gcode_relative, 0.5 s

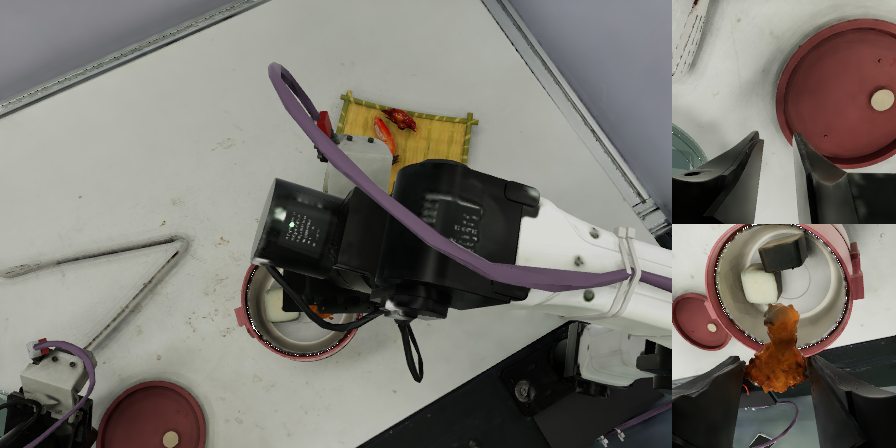R 229 -29 246, 29 13 -95, -43 -86 -26, 46. L 243 309 75, 30 -31 -90, -70 -71 1, 22. Camera 158 2 775, 23 -14 -96, -48 -88 1

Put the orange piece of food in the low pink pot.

T1 G91 G1 X-4.6 Y3.1 Z-4.4 A-0.8 B0.5 C0.4 S39.6
T2 G91 G1 X0.0 Y0.0 Z0.0 A0.0 B0.0 C0.0 S21.5
